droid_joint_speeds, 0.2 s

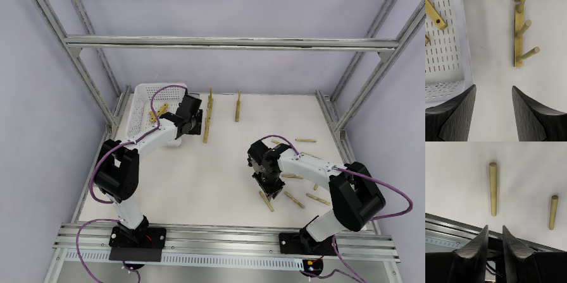R joints 37 87 52 -56 0 7, 157 -180 61, -2 -1 -100, 51 -86 0, 16. L joints -27 99 75 -24 -17 -16, 418 140 143, 70 -2 -71, -7 -100 -4, 44. Camera -181 15 928, 56 3 -83, 4 -100 -1

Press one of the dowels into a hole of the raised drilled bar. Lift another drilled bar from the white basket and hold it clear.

[0.00, 0.00, 0.00, 0.00, 0.00, 0.00, 0.82, 0.36, 0.05, -0.01, 0.09, 0.28, 0.21, 0.47]
